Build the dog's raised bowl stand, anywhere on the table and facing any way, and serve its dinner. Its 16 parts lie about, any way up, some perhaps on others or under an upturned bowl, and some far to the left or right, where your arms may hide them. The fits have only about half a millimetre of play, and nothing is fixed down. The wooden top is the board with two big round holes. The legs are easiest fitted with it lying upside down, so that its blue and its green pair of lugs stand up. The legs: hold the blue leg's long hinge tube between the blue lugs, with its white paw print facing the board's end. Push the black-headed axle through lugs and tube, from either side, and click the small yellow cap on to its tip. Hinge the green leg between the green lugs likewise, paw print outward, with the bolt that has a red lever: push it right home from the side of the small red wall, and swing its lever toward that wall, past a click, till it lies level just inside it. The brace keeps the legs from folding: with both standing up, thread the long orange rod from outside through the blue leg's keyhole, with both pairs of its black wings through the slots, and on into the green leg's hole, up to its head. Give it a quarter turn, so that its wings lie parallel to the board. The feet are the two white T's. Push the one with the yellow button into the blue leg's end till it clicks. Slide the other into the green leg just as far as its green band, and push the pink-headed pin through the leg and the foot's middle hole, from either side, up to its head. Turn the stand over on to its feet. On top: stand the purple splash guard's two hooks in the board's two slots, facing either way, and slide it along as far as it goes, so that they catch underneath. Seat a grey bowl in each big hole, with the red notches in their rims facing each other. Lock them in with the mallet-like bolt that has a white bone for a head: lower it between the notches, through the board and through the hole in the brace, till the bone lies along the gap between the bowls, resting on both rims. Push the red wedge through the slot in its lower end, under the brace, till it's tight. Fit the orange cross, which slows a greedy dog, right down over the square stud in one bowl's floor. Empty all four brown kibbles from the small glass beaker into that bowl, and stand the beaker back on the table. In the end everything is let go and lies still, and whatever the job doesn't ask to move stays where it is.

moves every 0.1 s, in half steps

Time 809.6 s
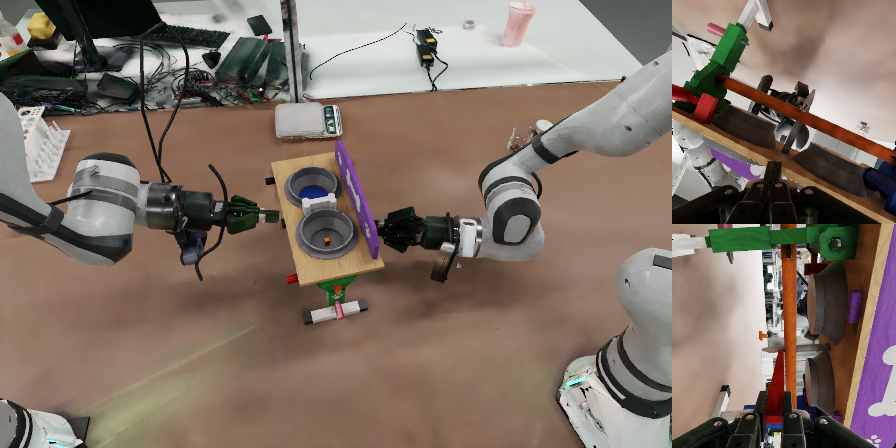C552 R518685393401498510503400501016e649587380 L472665384598519506487542590001e375554320

R502500504
R502500504
R502500504
hold
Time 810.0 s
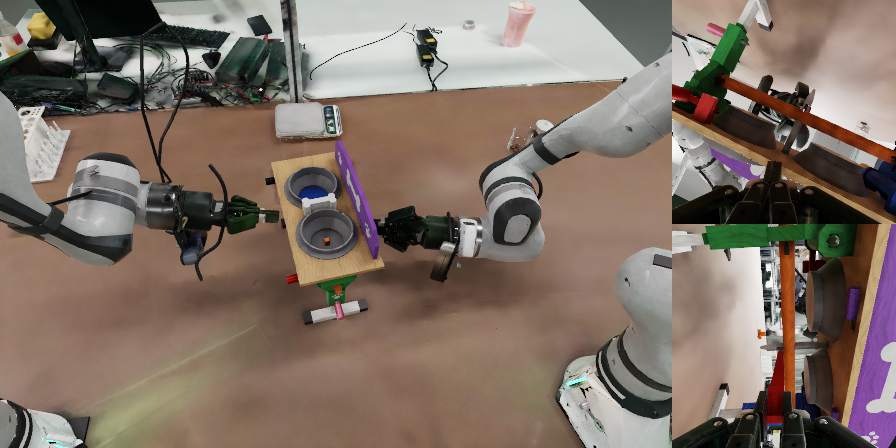C552 R518684394401497511503400501016e649588380 L472665384598519506487542590001e375554320

hold
hold
R499502497
hold
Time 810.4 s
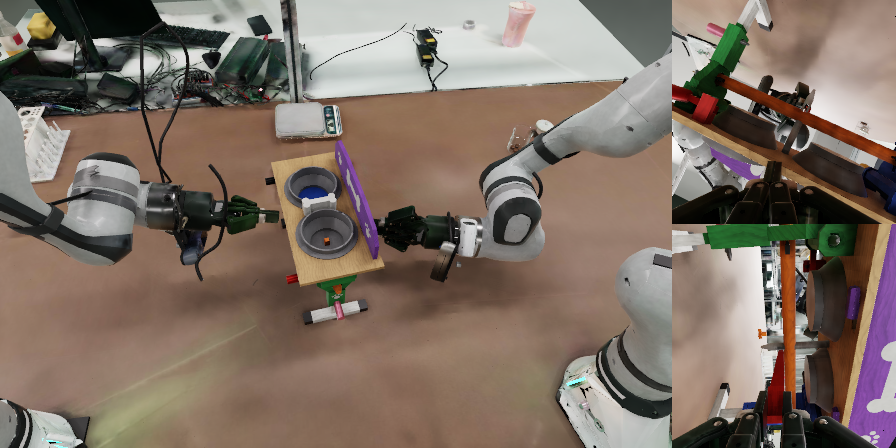C552 R518685394401497511503400501016e650588380 L472665384598519506487542590001e375554320

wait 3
R499502497
R498502496
R498502496
R495500497
R495500497
R492500497
R492502497
R492502497
R489502498
R488502497
R485502497
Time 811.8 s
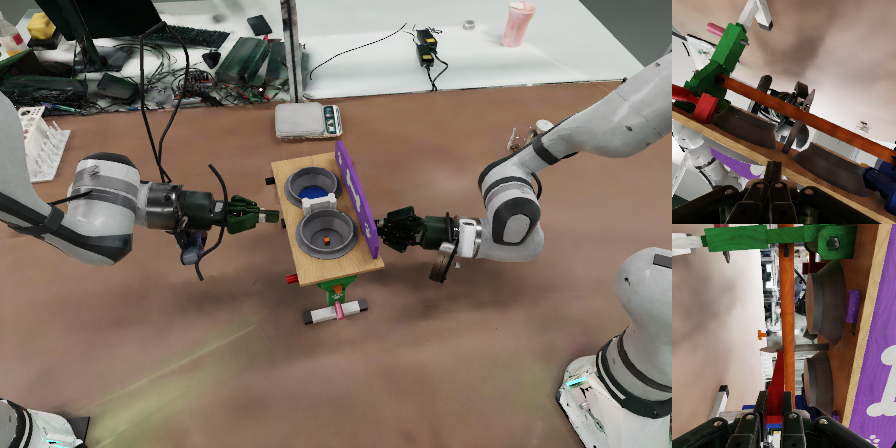C552 R517684393401497511503400502016e650588380 L472665385598519506487541590001e375554320

R487504498
R489504498
R491504499
R493504500
R493504500
